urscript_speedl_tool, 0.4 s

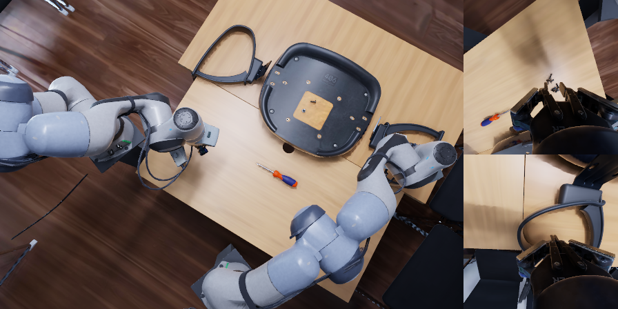R 675 1277 166, 14 99 7, 35 -11 93, 5. L -132 1237 231, -1 100 -2, -52 1 85, 36. Camera 1347, 0 99 15, 100 0 0

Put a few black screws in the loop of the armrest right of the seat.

speedl(in_tool([0.003, -0.001, 0.010, 0.00, 0.00, 0.00]), a=5) # right
rq_move(255) # right
speedl(in_tool([0.000, 0.001, -0.001, 0.00, 0.00, 0.00]), a=5) # left
rq_move(152) # left
